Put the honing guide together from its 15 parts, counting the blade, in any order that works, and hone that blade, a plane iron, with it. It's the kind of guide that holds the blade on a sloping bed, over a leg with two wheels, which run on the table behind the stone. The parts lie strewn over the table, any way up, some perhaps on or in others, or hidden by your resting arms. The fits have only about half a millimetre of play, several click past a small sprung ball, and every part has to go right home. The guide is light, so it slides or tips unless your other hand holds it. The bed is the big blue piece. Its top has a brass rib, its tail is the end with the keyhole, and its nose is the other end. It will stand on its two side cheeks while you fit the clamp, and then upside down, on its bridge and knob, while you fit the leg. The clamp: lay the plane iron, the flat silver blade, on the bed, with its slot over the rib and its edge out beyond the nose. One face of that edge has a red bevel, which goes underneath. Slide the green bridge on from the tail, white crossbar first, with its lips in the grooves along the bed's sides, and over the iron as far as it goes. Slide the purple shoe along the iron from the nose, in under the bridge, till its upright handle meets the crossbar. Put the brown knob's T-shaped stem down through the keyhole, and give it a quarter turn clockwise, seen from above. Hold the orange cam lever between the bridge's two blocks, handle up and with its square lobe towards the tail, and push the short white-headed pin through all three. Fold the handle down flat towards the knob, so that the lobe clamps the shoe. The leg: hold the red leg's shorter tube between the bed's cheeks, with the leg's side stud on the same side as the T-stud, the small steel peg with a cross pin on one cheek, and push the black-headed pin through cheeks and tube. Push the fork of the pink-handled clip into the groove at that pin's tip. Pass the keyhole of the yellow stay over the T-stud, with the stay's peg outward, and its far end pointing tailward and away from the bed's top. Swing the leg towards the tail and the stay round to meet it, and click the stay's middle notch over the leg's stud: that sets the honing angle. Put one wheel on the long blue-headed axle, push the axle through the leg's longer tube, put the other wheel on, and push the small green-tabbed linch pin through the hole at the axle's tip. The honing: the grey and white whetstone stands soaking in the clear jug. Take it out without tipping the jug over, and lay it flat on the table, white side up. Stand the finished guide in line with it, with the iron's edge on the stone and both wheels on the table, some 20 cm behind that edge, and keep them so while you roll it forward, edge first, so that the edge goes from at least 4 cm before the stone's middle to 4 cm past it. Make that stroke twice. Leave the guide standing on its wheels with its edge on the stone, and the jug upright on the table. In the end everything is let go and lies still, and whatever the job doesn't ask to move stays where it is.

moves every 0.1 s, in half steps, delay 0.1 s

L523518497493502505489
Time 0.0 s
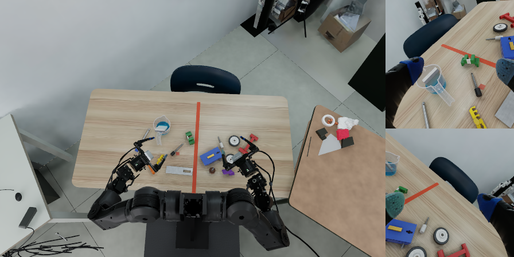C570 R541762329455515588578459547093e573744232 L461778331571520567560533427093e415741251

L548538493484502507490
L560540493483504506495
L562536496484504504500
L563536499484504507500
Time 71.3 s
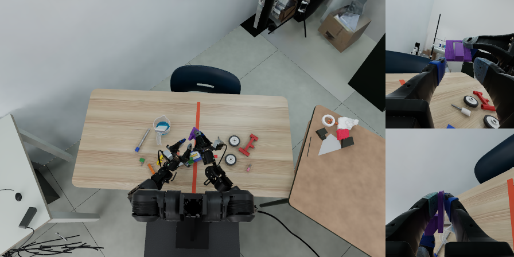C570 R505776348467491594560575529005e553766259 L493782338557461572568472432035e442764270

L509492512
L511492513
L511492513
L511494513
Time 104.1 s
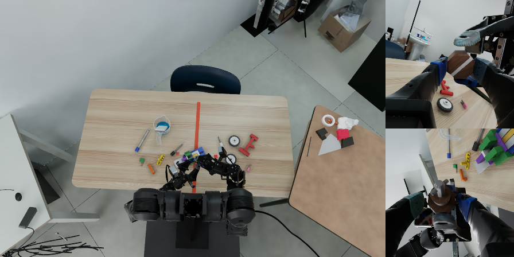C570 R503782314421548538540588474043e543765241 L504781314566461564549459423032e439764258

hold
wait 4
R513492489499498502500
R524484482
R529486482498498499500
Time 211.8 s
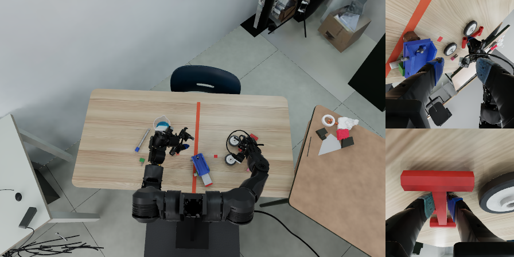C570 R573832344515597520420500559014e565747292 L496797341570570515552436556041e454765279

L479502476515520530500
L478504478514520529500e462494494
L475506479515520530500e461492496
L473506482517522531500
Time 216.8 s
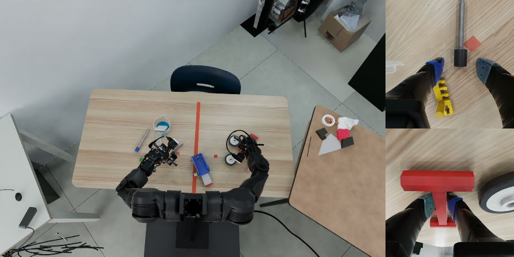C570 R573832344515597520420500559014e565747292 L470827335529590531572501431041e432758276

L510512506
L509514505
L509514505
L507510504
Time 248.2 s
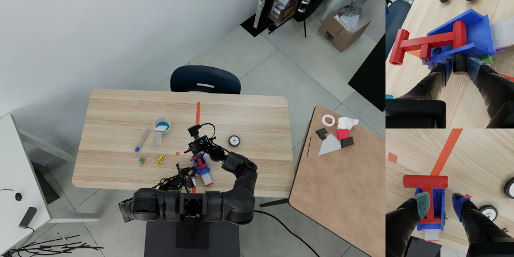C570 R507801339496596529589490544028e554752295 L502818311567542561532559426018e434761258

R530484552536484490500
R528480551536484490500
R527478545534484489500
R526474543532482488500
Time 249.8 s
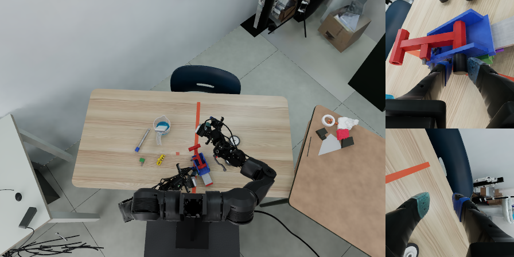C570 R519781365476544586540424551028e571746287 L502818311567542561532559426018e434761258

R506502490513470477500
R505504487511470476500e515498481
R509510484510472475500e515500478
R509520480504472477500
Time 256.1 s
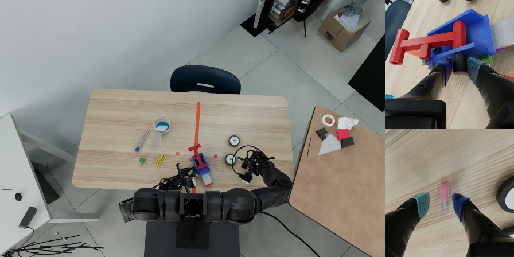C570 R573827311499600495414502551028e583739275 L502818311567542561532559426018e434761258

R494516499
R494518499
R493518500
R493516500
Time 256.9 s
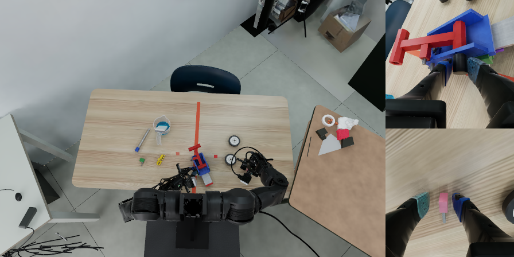C570 R573832311499600495414502551028e581742276 L502818311567542561532559426018e434761258

R495502501
R495500501
R500500500500500500500
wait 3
R500500500500500500472
R500500500500500500472
R500500500500500500486
R500500500500500500491
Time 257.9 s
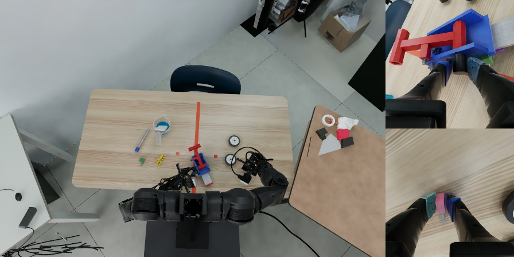C570 R573832311499600495414502551010e581742277 L502818311567542561532559426018e434761258

R500500500500500500491
R500500500500500500491
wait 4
L500500500501500503516
L500500500501500503516
L500500500500500500512
hold
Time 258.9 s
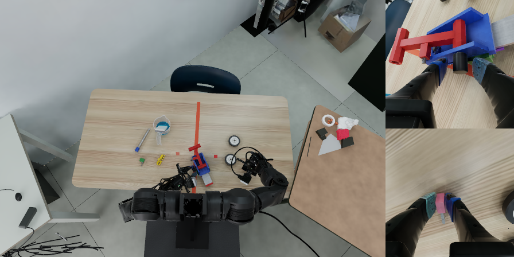C570 R573832311499600495414502551010e581742277 L501818311567542562531559426032e433761258

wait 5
L488492489
L480484479
L473486475
L478496483
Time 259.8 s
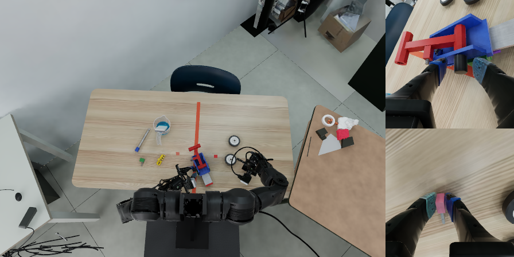C570 R573832311499600495414502551010e581742277 L501815309568541561532559426032e431759257

L480498486
L481494489
L482494487
L484494488
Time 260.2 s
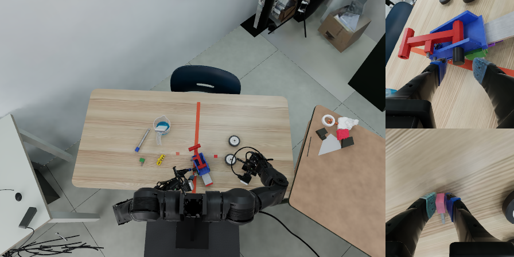C570 R573832311499600495414502551010e581742277 L498814306568541561531559426032e428757255

L485496489
L483496490
L484496491
L490498494
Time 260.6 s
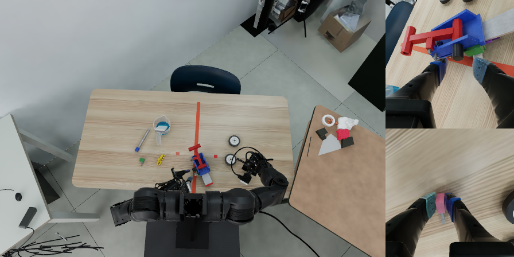C570 R573832311499600495414502551010e581742277 L496813304567541561531559426032e427755255

L492500498
L496500500
L496500500
L496500500
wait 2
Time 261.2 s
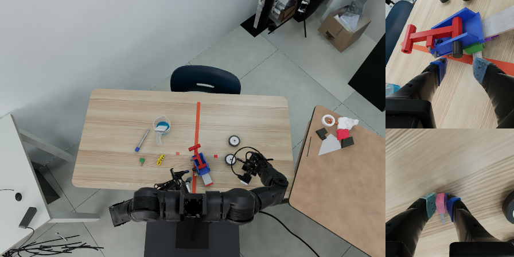C570 R573832311499600495414502551010e581742276 L495813304567542561531559426032e426755254

hold
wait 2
R492470502500506507491 L499500502496500500508
R485442503501514514491 L501500503489500498508
R481448505501522522491 L500498504489500498500
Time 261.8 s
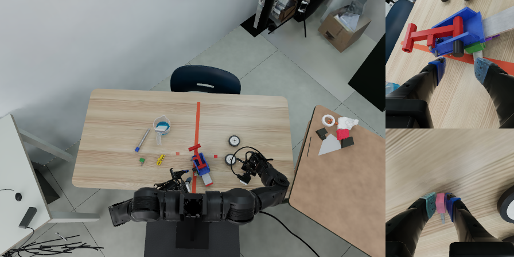C570 R571830310495600494415499552010e582741276 L494813304567543561532557424038e425754254

R479466509504526525491 L499498506489500498500
R474478506502528529491 L499498506489500498500
R471482502502526529491 L499498509488500500500
R473482503502526529491 L499496509488500500500
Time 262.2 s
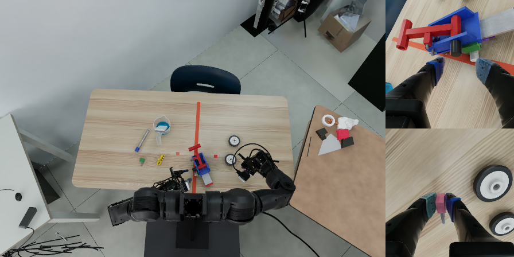C570 R565823312476597498428483567010e585738272 L494813304568547557533550420040e424754255

R473482503502528529491 L499494509489498498500
R474482506502528529491 L498496508489498498500
R473482503500526528491 L499498506489500498500
R473482503500526528491 L500498507488500500500
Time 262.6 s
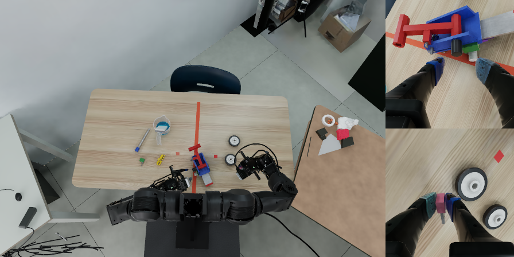C570 R559819312457590506447470579010e586738269 L494813304567551553534543416040e424753256

R473482503502528529491 L500498507488500500500
R473484503502528529491 L499496509489500498500
R473484503502526529491 L498498508489500498500
R473484503502526529491 L499496509489500498500
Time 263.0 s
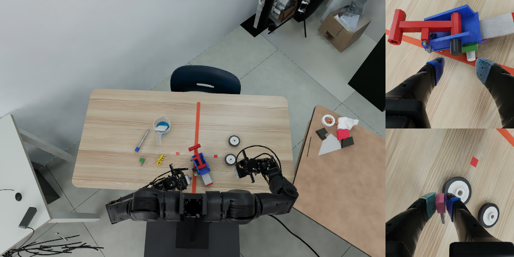C570 R552816313441579516471460587010e586738266 L494813305568555549535535413040e423753257

R470482504502528529491 L500496507489500498500
R468482503502528529491 L500496507489500498500
R468482503502526529491 L499498506488500500500
R470484504502526529491 L499496509488500500500
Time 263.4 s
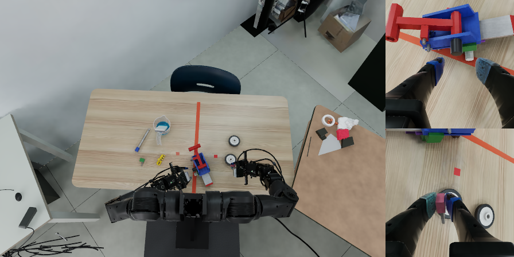C570 R547812314431566530497456590010e586739263 L494812305568558544535527410040e423752258

R468484503501526531491 L500496507489500498500
R467482502501526531491 L500496507489500498500
R466482503501526531491 L499498506489500498500
R466482503503526532491 L499496509491500499500
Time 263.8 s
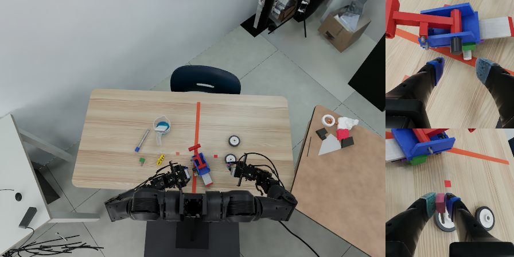C570 R541809315426551545523457587010e585741259 L494812306568562539536518409040e422752259

R466482503503526532491 L500496507489500498500
R466482503501528531491 L500496507489500498500
R466480503503528532491 L500496507489500498500
R466480503503526532491 L500496507489500498500
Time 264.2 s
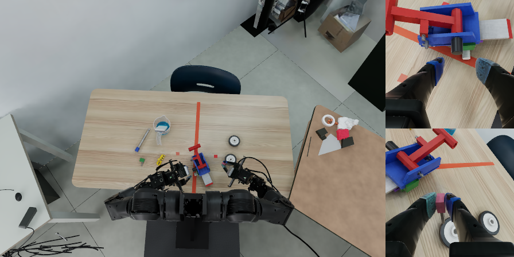C570 R535806316428535560548463580010e582744256 L494812307569564535537511408040e422752261

R466480503503526532491 L500496507489500498500
R466478506503528532491 L500496507489500498500
R467480504503528532491 L500496507489500498500
R467480504503528532491 L500496507489500498500
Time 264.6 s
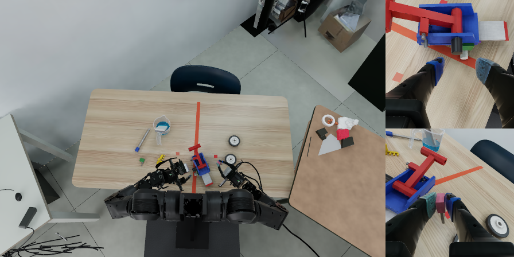C570 R529802317435520573569475568010e578749251 L494812307569566529537502407040e422752262

R469480505503528532491 L500496507489500498500
R469478505503528532491 L500496507489500498500
R469478505503528532491 L500498507489500498500
R469480505502528533491 L500498507489500498500
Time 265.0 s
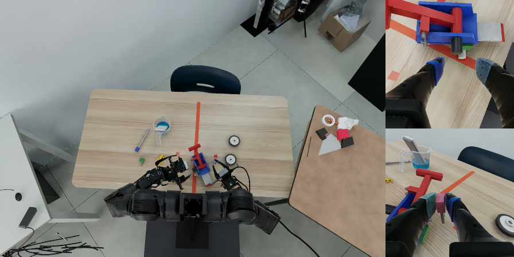C570 R523799318447506585584490553010e571754247 L493811307570568524538494408040e422752263

R471480506502530533491 L500498507488500500500
R481500505501520522491 L505496507491500499500
R489516503501510510491 L506494506
R498522503500506504491 L505496503497502498500
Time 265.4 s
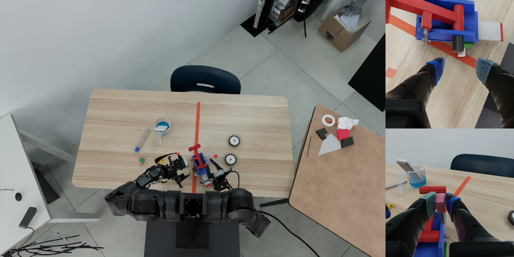C570 R517797319461497592592505539010e563759244 L493811308569569520538488408040e423752265

R500516504501506505491 L505498503
R497512505501504505491 L504498505
R497512505 L505496503497500498500
R499512506502504504491
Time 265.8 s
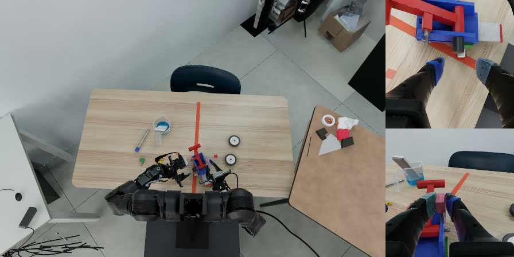C570 R517801319463497593593507537010e559761245 L493811308569570518538486409040e423752265

R498512503501504505491
R498506503
hold
R502498504
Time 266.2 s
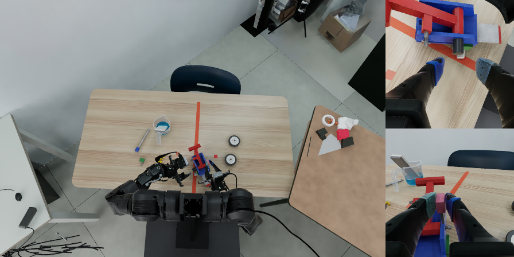C570 R517803319465496594593509535010e557763246 L494811309570569518538485409040e423753266

R501498503
R501496503
R501496503
hold
L503506502
L508510502
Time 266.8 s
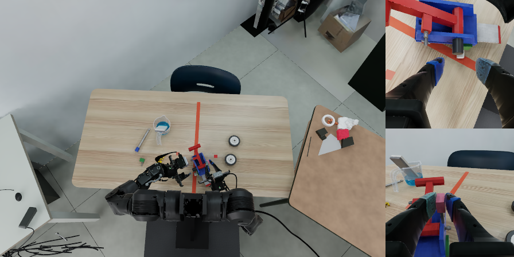C570 R517803319465496594593509535010e557763246 L494811309570569518538485409040e423753266

L512510503
L512510503
L513510501
L513510498
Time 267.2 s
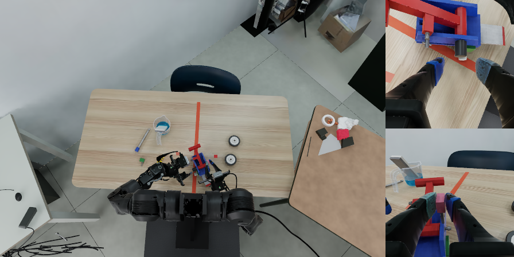C570 R517803319465495594593509535010e557763246 L495813310569570518539485409040e425754266

L513510501
L513512501
L513510501
L513510501
